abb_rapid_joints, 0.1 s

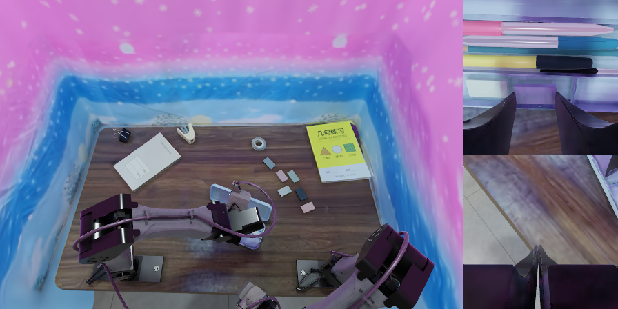R joints 133 86 38 -29 63 72, -64 -41 57, 58 68 -45, 77 -63 5, 0. L joints -74 100 61 -39 -20 -53, 115 7 23, 37 -9 -92, -32 -95 -4, 41. Camera -90 -18 891, 49 2 -87, 3 -100 -1
T_ROB_R: MoveAbsJ [132.5,86.1,37.9,-28.7,62.6,72.3], vmax, fine, tool0;
T_ROB_R: g_MoveTo 0.0;
T_ROB_L: MoveAbsJ [-74.4,100.4,61.0,-39.1,-19.5,-53.4], vmax, fine, tool0;
T_ROB_L: g_MoveTo 41.4;

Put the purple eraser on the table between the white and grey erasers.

T_ROB_L: MoveAbsJ [-71.7,93.9,69.0,-45.1,-17.8,-47.2], vmax, fine, tool0;
T_ROB_L: g_MoveTo 30.9;
